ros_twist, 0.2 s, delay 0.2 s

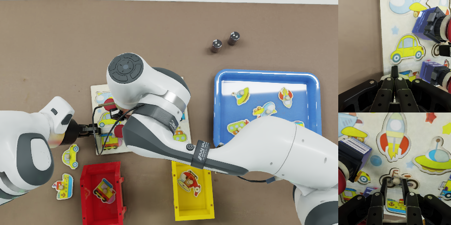R 525 91 23, -16 7 -99, 22 -97 -10, 28. L 482 208 19, 6 -44 -90, 10 -89 44, 0. Camera 423 -11 867, 14 0 -99, 0 -100 1

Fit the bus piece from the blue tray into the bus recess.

right_twist: {linear: {x: -0.003, y: -0.061, z: 0.137}, angular: {x: 0.00, y: 0.00, z: 0.00}}
right_gripper: {position: 0.028}
left_twist: {linear: {x: 0.000, y: 0.000, z: 0.000}, angular: {x: 0.00, y: 0.00, z: 0.00}}
left_gripper: {position: 0.000}
